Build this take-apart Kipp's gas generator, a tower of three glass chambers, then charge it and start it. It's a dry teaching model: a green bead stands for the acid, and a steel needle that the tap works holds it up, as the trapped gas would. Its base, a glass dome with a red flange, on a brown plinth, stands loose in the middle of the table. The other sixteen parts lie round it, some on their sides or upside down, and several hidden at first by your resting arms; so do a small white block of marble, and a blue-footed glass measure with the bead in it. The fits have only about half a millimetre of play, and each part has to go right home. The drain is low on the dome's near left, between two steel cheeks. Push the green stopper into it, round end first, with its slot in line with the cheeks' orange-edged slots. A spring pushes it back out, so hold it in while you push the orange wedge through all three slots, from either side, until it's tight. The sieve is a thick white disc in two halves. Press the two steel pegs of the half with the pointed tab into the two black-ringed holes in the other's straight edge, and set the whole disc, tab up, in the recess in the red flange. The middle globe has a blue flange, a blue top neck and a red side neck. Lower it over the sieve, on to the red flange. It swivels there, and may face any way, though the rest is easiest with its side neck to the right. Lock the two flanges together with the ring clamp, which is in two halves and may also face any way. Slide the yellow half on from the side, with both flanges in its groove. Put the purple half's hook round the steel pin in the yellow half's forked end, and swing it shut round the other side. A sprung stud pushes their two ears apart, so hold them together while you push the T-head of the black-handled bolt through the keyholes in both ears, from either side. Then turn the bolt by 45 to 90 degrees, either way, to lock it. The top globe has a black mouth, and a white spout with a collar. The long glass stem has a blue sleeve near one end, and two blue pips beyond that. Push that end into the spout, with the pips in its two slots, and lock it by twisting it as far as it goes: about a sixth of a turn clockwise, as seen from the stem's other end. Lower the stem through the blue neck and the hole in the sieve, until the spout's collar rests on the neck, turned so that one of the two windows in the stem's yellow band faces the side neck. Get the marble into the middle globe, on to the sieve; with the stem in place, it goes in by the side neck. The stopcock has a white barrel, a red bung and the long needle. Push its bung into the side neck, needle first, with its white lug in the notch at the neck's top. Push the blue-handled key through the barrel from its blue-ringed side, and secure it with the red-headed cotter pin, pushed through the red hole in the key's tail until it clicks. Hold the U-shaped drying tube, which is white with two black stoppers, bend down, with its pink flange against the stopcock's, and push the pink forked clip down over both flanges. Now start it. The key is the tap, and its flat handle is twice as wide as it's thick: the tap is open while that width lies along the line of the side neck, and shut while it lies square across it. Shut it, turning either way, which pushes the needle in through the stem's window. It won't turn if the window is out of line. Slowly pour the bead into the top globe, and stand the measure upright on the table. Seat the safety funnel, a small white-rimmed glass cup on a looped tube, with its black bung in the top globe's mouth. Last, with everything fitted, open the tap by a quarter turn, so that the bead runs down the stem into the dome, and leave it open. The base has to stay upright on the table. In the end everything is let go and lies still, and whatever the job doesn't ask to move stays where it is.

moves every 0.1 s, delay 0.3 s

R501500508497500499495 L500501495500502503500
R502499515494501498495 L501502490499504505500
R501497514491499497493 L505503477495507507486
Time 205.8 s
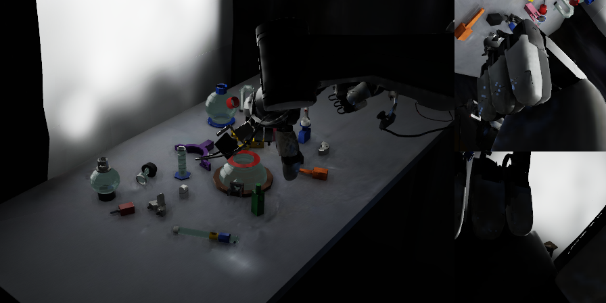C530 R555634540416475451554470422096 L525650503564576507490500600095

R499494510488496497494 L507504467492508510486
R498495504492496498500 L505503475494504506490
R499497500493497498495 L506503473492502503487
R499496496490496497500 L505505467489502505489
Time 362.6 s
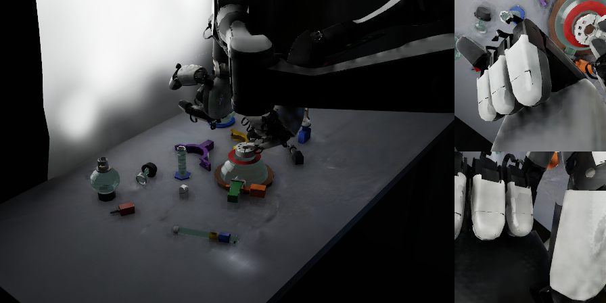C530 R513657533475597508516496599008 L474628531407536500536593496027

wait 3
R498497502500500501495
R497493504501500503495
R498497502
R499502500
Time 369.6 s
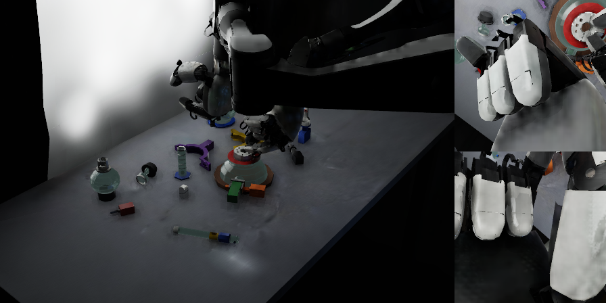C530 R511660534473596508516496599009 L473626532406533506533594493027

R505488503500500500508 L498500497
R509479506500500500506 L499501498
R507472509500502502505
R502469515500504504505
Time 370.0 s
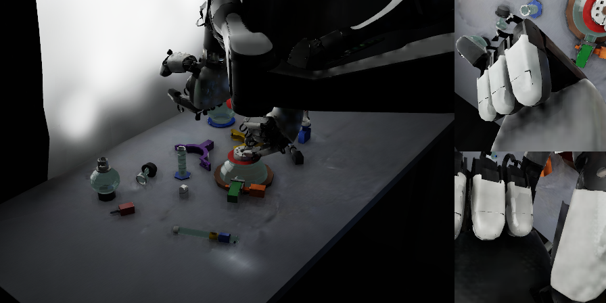C530 R512661533474596509516495599021 L469621530405529509529595490027

R496475523500509505508
R490481530501513506507
R488488536503515507509
R487491537504516507508
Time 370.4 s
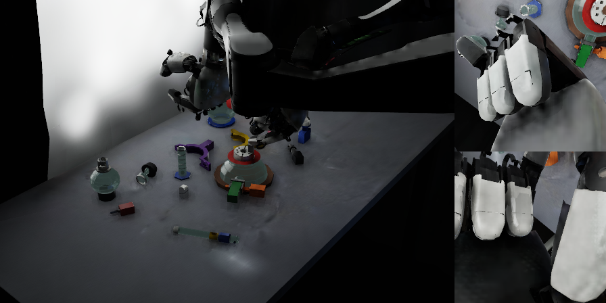C530 R513652537471595510520496598023 L469621530405530509529595490027

R492495526502511504507
R495497526503511503508
R496499532504513503507
R497499526504511503506
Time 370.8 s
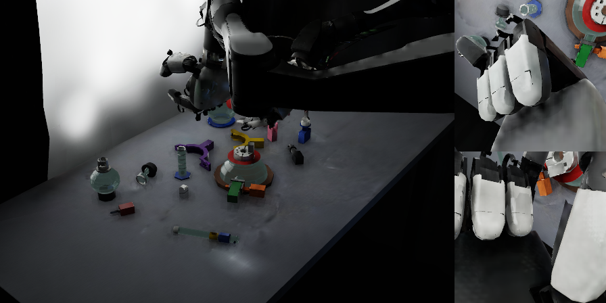C530 R508649550466592520540495592027 L469621530405530509529595490027

R499498529504511503507
R499498534505513503507
R500498526504510502506
R502497528505511502507
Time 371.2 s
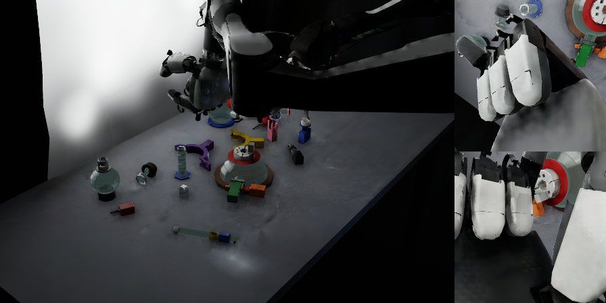C530 R507649559466590529552492585030 L469621530405530509529595490027

R502496533506513503507
R502497527504510502506
R505496529504511502507
R506495534506513503507
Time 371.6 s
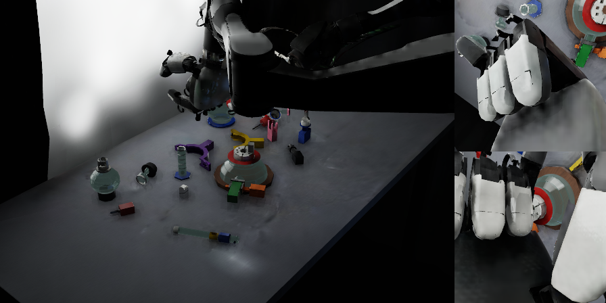C530 R506649570469586541566488575033 L469621530405530509529595490027

R505496527505511503506
R506495528505512502507
R507493531505514503507
R504492523505509503506
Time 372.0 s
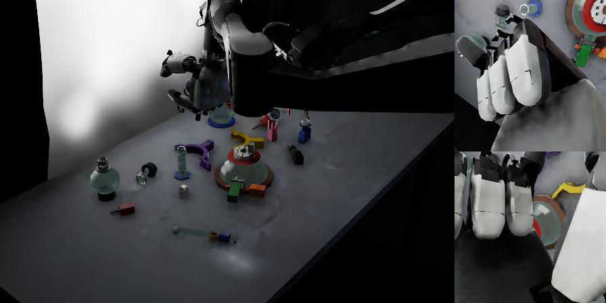C530 R508647582473582551577486562036 L469621530405530509529595490027

R506493524504511503508
R508491530505514503507
R507492522503510502506
R507491520503510503505
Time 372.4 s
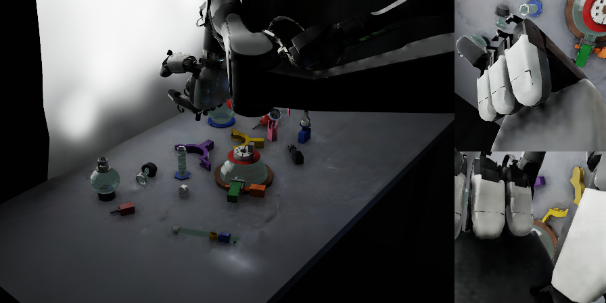C530 R510646591479577560585485550039 L469621530405530509529595490027

R507490523503512503505
R506491520503511503505
R505491517501510503505
R504490515501510503500
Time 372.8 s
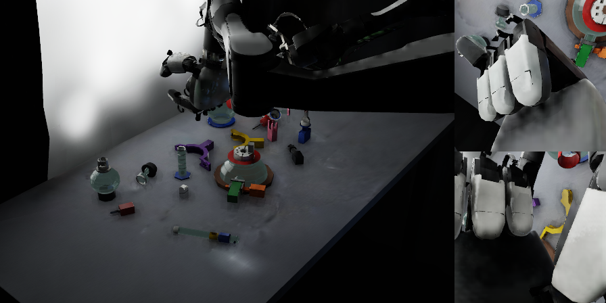C530 R513643600486573567593486535041 L469621530405530509529595490027

R504491513501509503500
R502491510501508504500
R500494506500504502500
R499494505500504502500
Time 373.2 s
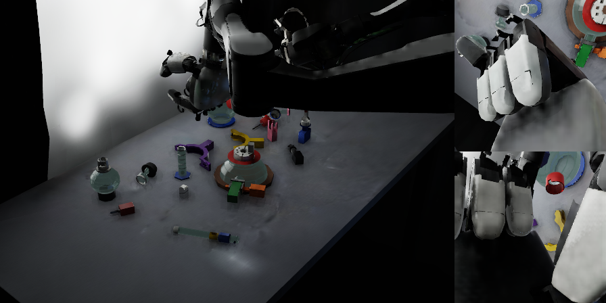C530 R515641606494571570597488522041 L469621530405530509529595490027

R500494506499506503500
R500492506499507503500
R500492506499507503500
R500492506499507503500
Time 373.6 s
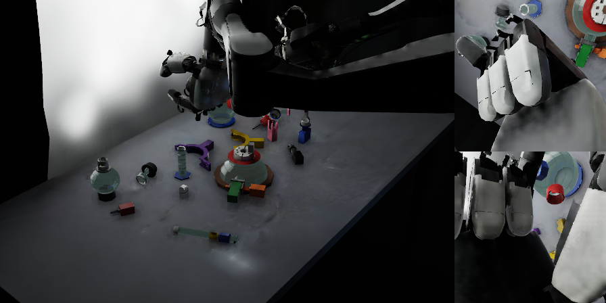C530 R516639609497571571598490515041 L469621530405530509529595490027

R499494504499504502500
R499496502
R499497501
R499497501
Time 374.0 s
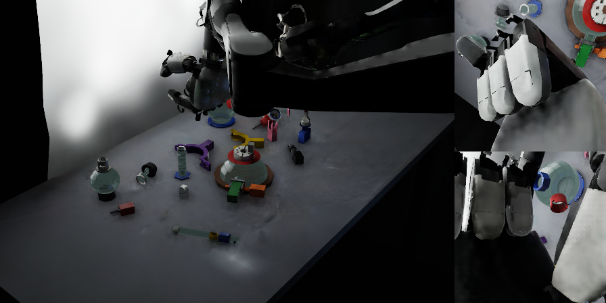C530 R516638611501572570600493506041 L469621530405530509529595490027

R499497501
R499497501
R500497501
hold
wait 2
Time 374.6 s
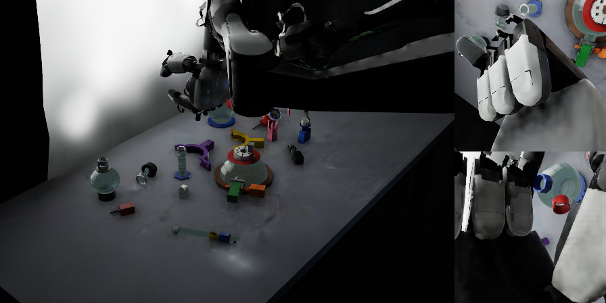C530 R516637611501572569600493506041 L469621530405530509529595490027

hold
R494507495500500498500
R488515489499499496500
R478521484499500498500
R470522480
R468522480500500499500
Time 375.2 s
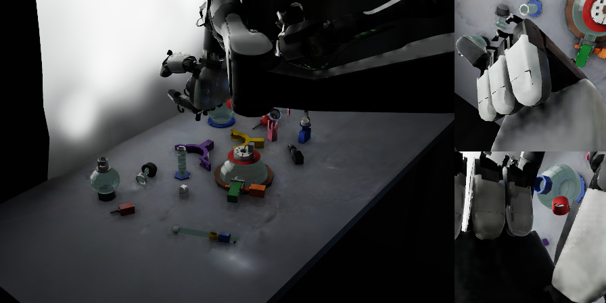C530 R515638611503571570599491505041 L469621530405530509529595490027

R469523481500502500500
R472522483501503502500
R476520485502502501500
R484514488
